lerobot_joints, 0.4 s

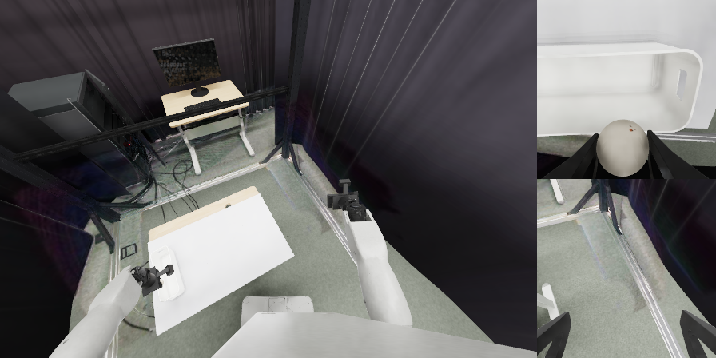R joints 7 -8 0 97 0 -41 0, 582 -284 397, 76 -7 -65, 1 -99 13, 90. L joints -20 42 -4 -63 -30 10 49, 229 604 147, -3 1 -100, -86 -51 3, 39. Torso joints -30. Base. Camera 161 58 1139, 58 0 -82, 0 -100 0
{"right_j1.pos": 6.9, "right_j2.pos": -7.8, "right_j3.pos": -0.1, "right_j4.pos": 96.6, "right_j5.pos": -0.4, "right_j6.pos": -40.7, "right_j7.pos": -0.2, "right_grip.pos": 100, "left_j1.pos": -20.0, "left_j2.pos": 41.7, "left_j3.pos": -4.5, "left_j4.pos": -63.1, "left_j5.pos": -30.4, "left_j6.pos": 9.5, "left_j7.pos": 49.1, "left_grip.pos": 43, "t1.pos": -30.0, "forward.pos": 0.0, "left.pos": 0.0, "turn_left.pos": 0.0}

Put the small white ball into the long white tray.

{"right_j1.pos": 6.9, "right_j2.pos": -7.8, "right_j3.pos": -0.1, "right_j4.pos": 96.6, "right_j5.pos": -0.4, "right_j6.pos": -40.7, "right_j7.pos": -0.2, "right_grip.pos": 99, "left_j1.pos": -12.8, "left_j2.pos": 38.5, "left_j3.pos": -8.4, "left_j4.pos": -52.7, "left_j5.pos": -32.9, "left_j6.pos": 5.0, "left_j7.pos": 45.6, "left_grip.pos": 37, "t1.pos": -30.0, "forward.pos": -0.2, "left.pos": 0.1, "turn_left.pos": 0.0}
